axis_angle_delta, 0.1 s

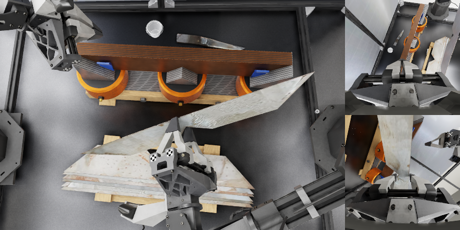R -6 -33 254, 97 7 -25, 18 52 83, 43. L 182 127 275, 24 -61 -75, -96 -28 -8, 0. Camera -129 -23 805, 26 1 -97, -1 -100 -1

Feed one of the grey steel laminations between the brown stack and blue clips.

right position: 2.9 0.0 -1.3; rotation: 0.70 -0.57 -0.43 11.6; gripper: 3.0
left position: 0.0 0.0 0.0
